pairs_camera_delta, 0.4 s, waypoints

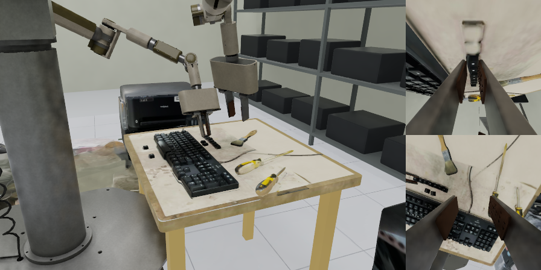R 107 -63 934, 16 86 48, 69 26 -68, 46. L 11 -8 1163, 19 97 -16, 93 -13 33, 15. Camera 421, 0 -94 -35

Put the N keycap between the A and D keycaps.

R: position x=+0 y=+0 z=+0 grip=-1 | L: position x=-2 y=-36 z=-11 grip=-4
